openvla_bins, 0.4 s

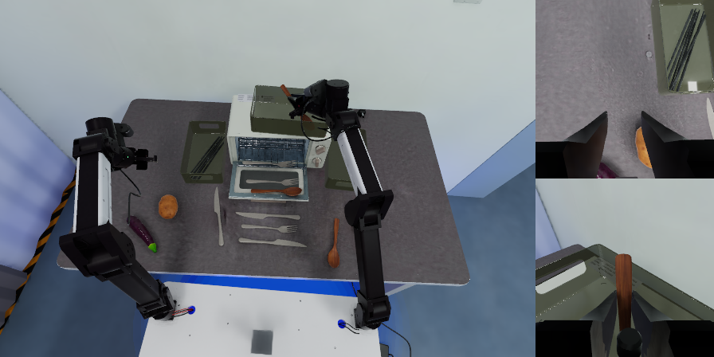R 80 -269 935, -69 -43 59, 71 -53 45, 14. L -406 -52 882, 1 5 100, 100 5 -1, 34. Camera 939, 2 -52 -85

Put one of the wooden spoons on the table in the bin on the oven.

127 130 131 126 127 129 0 128 128 128 128 128 128 103
